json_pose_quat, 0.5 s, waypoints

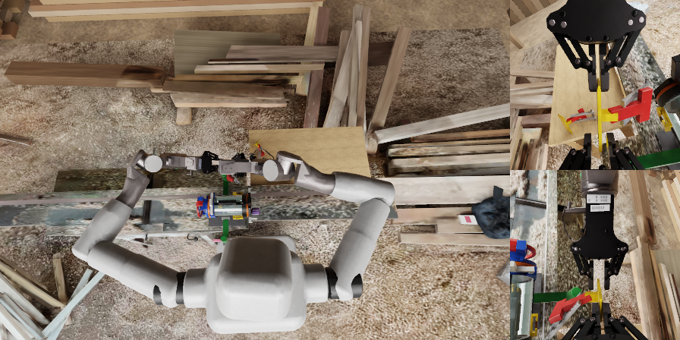R 416 82 354, 33 64 -69, 93 -9 36, 4. L 442 127 303, 9 -87 -48, -93 10 -36, 18. Camera 55 -8 1349, 32 0 -95, -3 -100 -1
{"right": {"position": [0.416, 0.082, 0.354], "rotation": [0.113, -0.635, -0.665, -0.377], "gripper": 0.004}, "left": {"position": [0.442, 0.127, 0.303], "rotation": [0.255, 0.505, -0.695, 0.444], "gripper": 0.018}}

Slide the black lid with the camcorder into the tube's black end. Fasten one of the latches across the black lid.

{"right": {"rotation": [0.112, -0.635, -0.665, -0.378], "gripper": 0.000}, "left": {"position": [0.439, 0.146, 0.313], "gripper": 0.021}}
